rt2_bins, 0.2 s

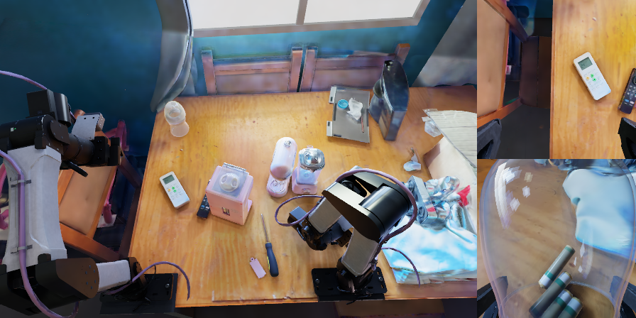R 182 -360 29, 44 -81 -38, -87 -49 4, 78. L 272 347 303, 43 -1 -90, 3 -100 2, 90. Camera -120 -10 861, 55 1 -83, -3 -100 -3

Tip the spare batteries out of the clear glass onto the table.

0 128 128 128 128 128 128 62 128 128 128 128 128 128 0
